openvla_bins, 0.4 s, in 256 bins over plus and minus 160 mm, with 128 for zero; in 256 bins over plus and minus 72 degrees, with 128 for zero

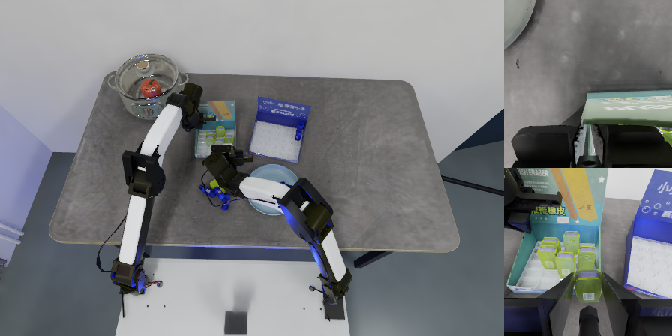R -83 -65 1041, -4 -57 82, 100 -5 1, 31. L -214 -159 1126, -2 14 99, 100 -1 2, 2. Camera 981, 2 -47 -88

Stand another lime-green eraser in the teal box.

128 121 140 129 128 128 54 128 128 128 128 128 128 1
